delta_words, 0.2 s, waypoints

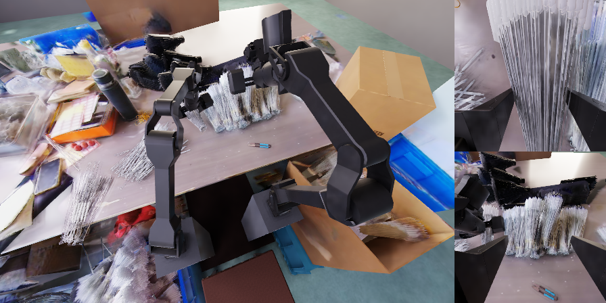R 77 326 473, -23 62 75, 95 -2 30, 86. L -167 554 543, -19 94 27, 85 2 52, 60. Camera 621, 0 85 52, 100 1 0

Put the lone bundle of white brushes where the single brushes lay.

R tipaway 0 L up 10 tipaway 0 close 41
